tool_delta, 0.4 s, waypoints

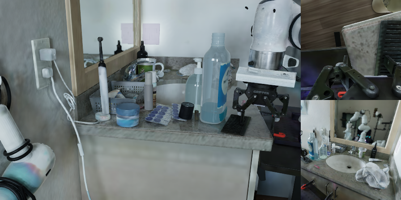R 305 308 755, -2 100 0, -90 -2 43, 77. Camera 315, 0 29 96, 100 0 0

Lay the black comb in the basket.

R482450505502499499501
